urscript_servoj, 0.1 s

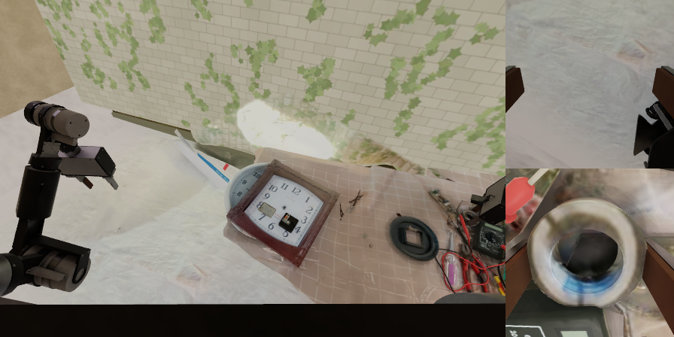R joints 127 -39 -101 -53 47 94 -72, 510 -800 15, 0 0 -100, 77 -64 0, 53. L joints -114 -86 106 -108 -12 130 -19, 554 471 152, -1 2 -100, -3 -100 -2, 74. Torso joints 474. Base. Camera 135 -6 807, 60 -1 -80, 0 -100 1
servoj([2.2161, -0.6770, -1.7711, -0.9304, 0.8182, 1.6466, -1.2501]) # right
rq_move(71) # right
servoj([-1.9819, -1.4985, 1.8488, -1.8894, -0.2053, 2.2731, -0.3319]) # left
rq_move(0) # left
set_torso([0.474])
set_base([0.000, 0.000, 0.0000])

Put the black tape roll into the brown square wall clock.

servoj([2.2280, -0.6727, -1.7701, -0.9474, 0.8181, 1.6732, -1.2431]) # right
rq_move(90) # right
set_base([0.000, 0.000, 0.0007])
